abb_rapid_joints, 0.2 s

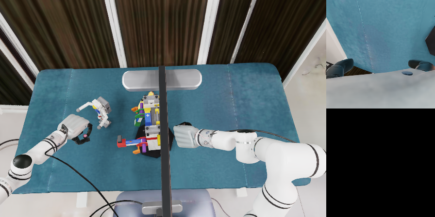R joints 121 -29 -35 -123 -97 23 -17, 366 -143 289, 32 -45 -83, 12 89 -44, 90, tips -14 76 140, -24 152 149, -24 69 86, -40 74 74, -55 78 62. L joints -13 -40 -58 -108 3 -5 82, 393 288 257, -10 -17 -98, 90 -44 -1, 15, tips -13 98 115, 3 115 148, 10 72 83, 28 75 80, 45 79 71. Camera -43 0 1238, 49 -2 -87, -6 -100 -1
T_ROB_R: MoveAbsJ [120.6,-29.2,-35.4,-123.3,-97.4,22.7,-17.4], vmax, fine, tool0;
T_ROB_R: g_MoveTo 90.1;
T_ROB_R: Set_thumb [-14.4,76.1,140.0];
T_ROB_R: Set_index [-24.2,151.6,149.2];
T_ROB_R: Set_middle [-23.9,68.8,85.9];
T_ROB_R: Set_ring [-39.5,74.4,73.5];
T_ROB_R: Set_little [-55.4,77.6,62.1];
T_ROB_L: MoveAbsJ [-12.6,-40.2,-58.0,-108.3,3.2,-5.5,82.3], vmax, fine, tool0;
T_ROB_L: g_MoveTo 14.9;
T_ROB_L: Set_thumb [-13.1,97.7,114.5];
T_ROB_L: Set_index [2.9,115.0,148.2];
T_ROB_L: Set_middle [10.2,72.4,83.3];
T_ROB_L: Set_ring [28.4,75.3,79.8];
T_ROB_L: Set_little [45.0,79.3,70.7];

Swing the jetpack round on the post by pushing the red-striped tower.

T_ROB_R: MoveAbsJ [118.3,-30.1,-34.1,-122.4,-98.8,28.9,-18.1], vmax, fine, tool0;
T_ROB_R: g_MoveTo 103.0;
T_ROB_R: Set_thumb [-14.7,72.5,141.7];
T_ROB_R: Set_index [-23.6,155.6,148.4];
T_ROB_L: MoveAbsJ [-12.7,-40.0,-57.9,-108.5,3.1,-5.3,82.2], vmax, fine, tool0;
T_ROB_L: g_MoveTo 0.0;
T_ROB_L: Set_thumb [-13.0,97.4,115.2];
T_ROB_L: Set_index [2.9,114.4,148.0];
